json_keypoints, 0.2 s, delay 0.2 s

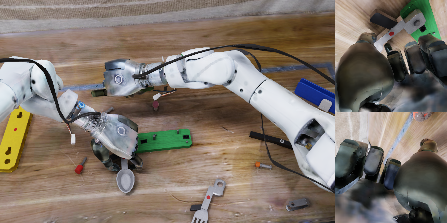R 665 92 94, 54 21 -81, -8 -95 -30, 63, tips -17 -124 248, -16 -198 249, 5 -144 145, 30 -140 147, 46 -147 132. L 465 86 28, -1 0 -100, -4 -100 0, 25, tips -45 147 233, -44 181 231, -22 150 141, 1 149 140, 15 160 128. Camera 29 42 881, 57 -9 -82, -15 -99 0
{"right": {"points": [599.9, 66.7, 191.3, 668.4, 130.9, 105.9, 661.6, 52.2, 81.4], "thumb": [-17.1, -123.7, 247.6], "index": [-15.9, -198.4, 248.5], "middle": [4.7, -144.0, 145.3], "ring": [29.8, -139.6, 146.7], "little": [46.4, -147.2, 132.4]}, "left": {"points": [465.8, 86.4, 147.6, 463.7, 63.7, 27.6, 465.4, 108.6, 27.5], "thumb": [-45.3, 146.8, 232.8], "index": [-43.7, 181.0, 230.9], "middle": [-21.8, 149.8, 141.5], "ring": [0.9, 149.0, 140.3], "little": [15.2, 159.9, 128.1]}}

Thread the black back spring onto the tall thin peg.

{"right": {"points": [599.9, 66.6, 191.4, 668.4, 131.9, 106.3, 661.6, 51.1, 81.1], "thumb": [-17.0, -123.9, 247.6], "index": [-15.7, -197.8, 248.5], "little": [46.3, -147.3, 132.4]}, "left": {"points": [468.6, 86.9, 178.9, 467.9, 62.0, 59.2, 469.8, 109.1, 58.7], "thumb": [-44.9, 147.5, 232.5], "index": [-43.5, 180.5, 230.7]}}
